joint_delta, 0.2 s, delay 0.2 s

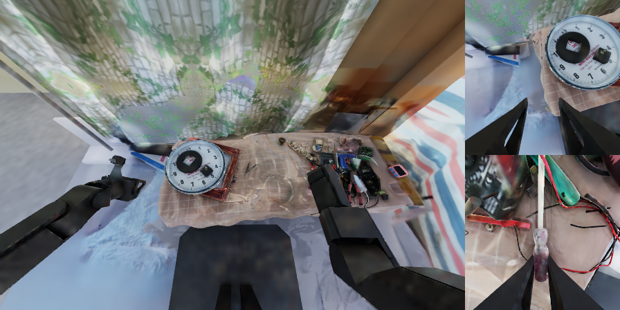R joints -9 12 0 -67 -37 -60 47, 452 -383 19, 9 -24 -97, -92 -39 1, 19. L joints -20 -55 -15 105 49 11 -34, 411 376 170, 55 -11 -83, -19 -98 1, 51. Torso joints 123. Base. Camera 217 24 700, 51 -1 -86, 0 -100 1

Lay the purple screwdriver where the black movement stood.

R505489512464511464516489 L500500500500500500500501 B500500500
